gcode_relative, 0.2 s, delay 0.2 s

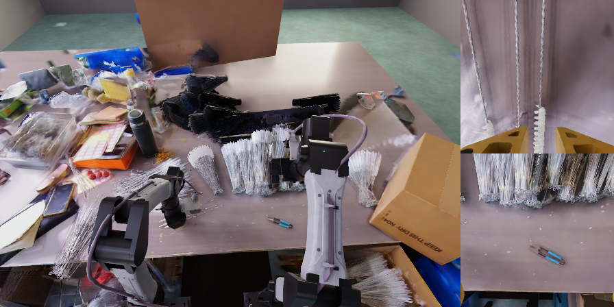R 274 -231 302, 48 2 -88, 0 -100 -2, 94. L 285 144 22, -1 1 -100, -92 -39 1, 16. Camera -119 -34 854, 66 -4 -75, -6 -100 0

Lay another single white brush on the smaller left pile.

T2 G91 G1 X0.5 Y0.1 Z-1.9 A0.0 B0.0 C0.0 S14.9
